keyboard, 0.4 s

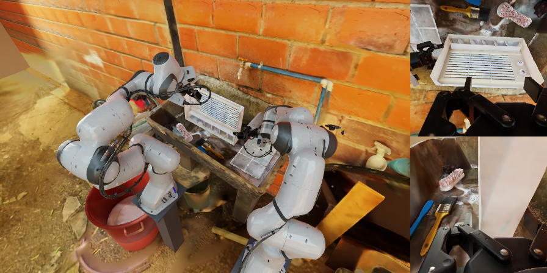R 203 1019 983, -72 42 55, 61 1 79, 89. L -67 734 940, 30 86 40, -82 2 57, 88. Camera 1144, 0 74 67, 100 0 0

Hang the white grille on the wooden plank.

R> a3 f1 w2
